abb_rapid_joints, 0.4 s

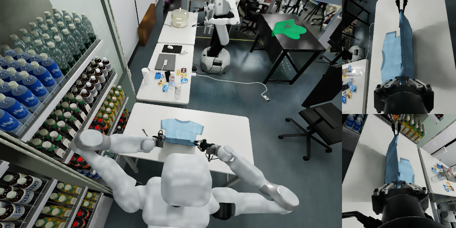R joints -34 13 -10 127 16 -20 -30, 436 -125 184, 50 59 -63, 81 -8 58, 12. L joints -77 -50 125 -130 -59 25 -6, 457 102 183, 53 -32 -78, -81 6 -58, 12. Camera -90 23 1309, 57 4 -82, 7 -100 0
T_ROB_R: MoveAbsJ [-34.4,13.0,-9.9,127.4,16.0,-20.0,-30.5], vmax, fine, tool0;
T_ROB_R: g_MoveTo 11.7;
T_ROB_L: MoveAbsJ [-76.9,-50.3,125.1,-130.4,-59.3,25.0,-6.3], vmax, fine, tool0;
T_ROB_L: g_MoveTo 11.7;

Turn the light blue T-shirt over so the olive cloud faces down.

T_ROB_R: MoveAbsJ [-40.0,11.0,-13.0,129.6,14.7,-18.1,-24.8], vmax, fine, tool0;
T_ROB_R: g_MoveTo 0.0;
T_ROB_L: MoveAbsJ [-73.5,-53.0,128.8,-133.6,-60.7,23.6,-13.4], vmax, fine, tool0;
T_ROB_L: g_MoveTo 0.0;
